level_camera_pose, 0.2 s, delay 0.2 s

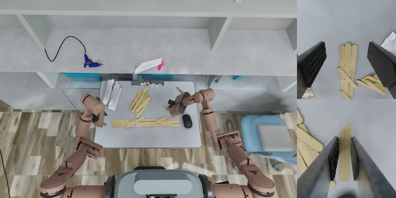R 169 1253 504, -35 92 17, 44 0 90, 15. L -253 1209 405, 10 99 0, -4 0 100, 59. Camera 1311, 2 91 42, 100 -2 0
R542813376465592517544500590015 L437802351510599500496500600059

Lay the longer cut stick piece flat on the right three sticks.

R550815355463592509523500597012 L437802351510599500496500600060
